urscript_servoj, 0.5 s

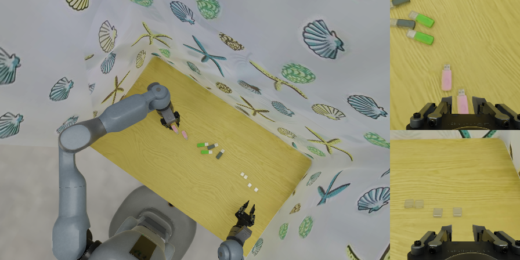R joints -42 11 -27 125 91 -6 47, 440 -324 69, 70 -5 -71, -7 -100 1, 30. L joints -32 -53 83 -62 -29 -11 73, 540 196 85, -17 -30 -94, -88 48 1, 29. Camera 468 23 1451, 9 6 -99, 56 -83 0
servoj([-0.7272, 0.1843, -0.4634, 2.1773, 1.5853, -0.1060, 0.8251]) # right
rq_move(182) # right
servoj([-0.5593, -0.9253, 1.4572, -1.0869, -0.5104, -0.1855, 1.2786]) # left
rq_move(182) # left

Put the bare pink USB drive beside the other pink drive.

servoj([-0.7294, 0.1608, -0.4567, 2.2130, 1.5968, -0.1012, 0.8313]) # right
rq_move(178) # right
servoj([-0.5796, -0.9130, 1.4523, -1.0999, -0.5126, -0.1839, 1.2879]) # left
rq_move(179) # left
